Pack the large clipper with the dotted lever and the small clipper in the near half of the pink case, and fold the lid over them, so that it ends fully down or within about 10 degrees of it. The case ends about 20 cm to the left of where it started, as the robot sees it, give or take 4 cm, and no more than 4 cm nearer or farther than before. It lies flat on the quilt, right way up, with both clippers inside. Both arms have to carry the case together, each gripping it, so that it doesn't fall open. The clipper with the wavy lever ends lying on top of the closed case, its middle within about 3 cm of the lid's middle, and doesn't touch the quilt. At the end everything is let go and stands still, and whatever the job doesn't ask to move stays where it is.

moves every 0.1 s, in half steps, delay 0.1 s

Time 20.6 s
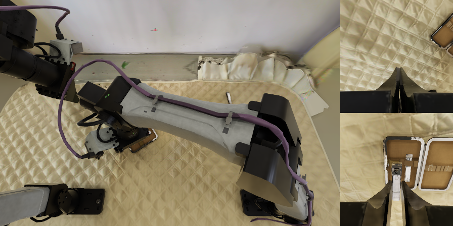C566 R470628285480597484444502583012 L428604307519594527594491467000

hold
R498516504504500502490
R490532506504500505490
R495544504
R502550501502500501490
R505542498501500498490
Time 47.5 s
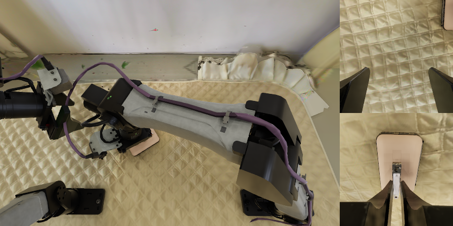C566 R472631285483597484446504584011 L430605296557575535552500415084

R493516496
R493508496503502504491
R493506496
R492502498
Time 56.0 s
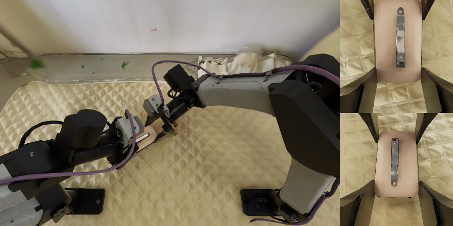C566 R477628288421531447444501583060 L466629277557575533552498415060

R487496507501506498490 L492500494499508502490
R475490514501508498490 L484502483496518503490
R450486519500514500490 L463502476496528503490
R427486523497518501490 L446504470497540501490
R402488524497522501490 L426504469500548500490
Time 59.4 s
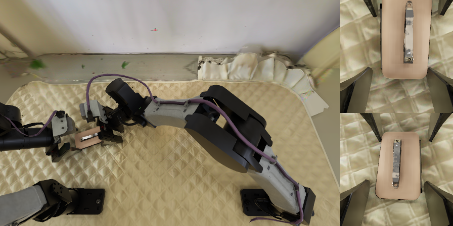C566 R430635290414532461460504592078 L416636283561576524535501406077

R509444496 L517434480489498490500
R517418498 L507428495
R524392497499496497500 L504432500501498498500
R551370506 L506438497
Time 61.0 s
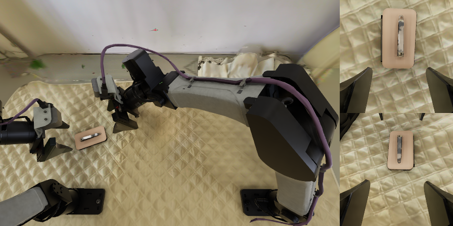C566 R448614296413532462461504592078 L416621283561576523536499407077

R507474490 L505488498
R505492494 L505494498
R503508495 L504496502
R502510496 L503498504
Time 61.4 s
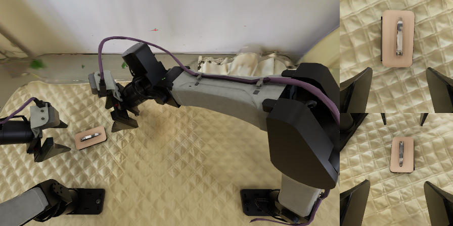C566 R449610295413532462460502592078 L417620282562575523536499407077

R498506499 L502498505
L500500504
hold
hold
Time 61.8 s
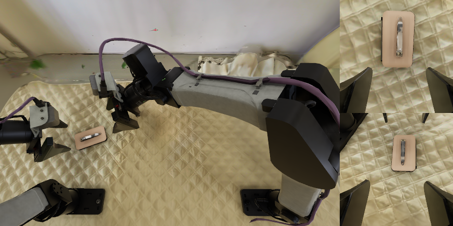C566 R449610295414532461460503592078 L417620282562575523536499407077

hold
hold
hold
hold
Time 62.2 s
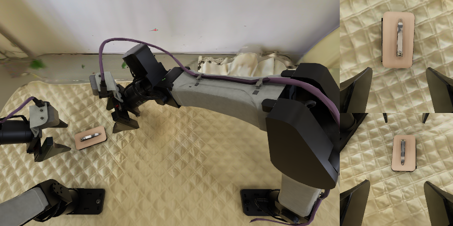C566 R449610295414532461460503592078 L417619282562575523536499407077

hold
hold
hold
hold
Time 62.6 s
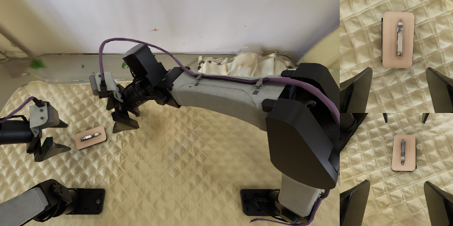C566 R449610295414532461460503592078 L417619282562575523536499407077

hold
hold
hold
hold
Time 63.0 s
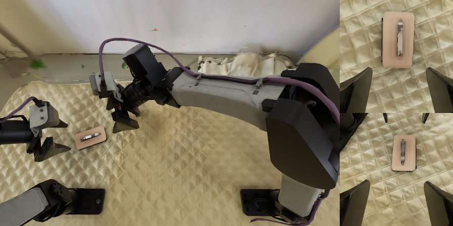C566 R449610295414532461460503592078 L417619282562575523536499407077

hold
hold
hold
hold
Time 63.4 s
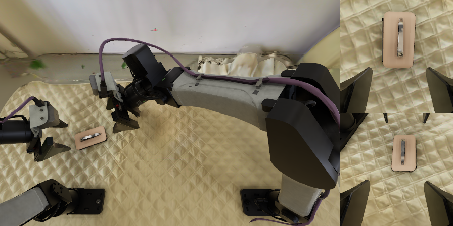C566 R449610295414532461460503592078 L417619282562575523536499407077

done
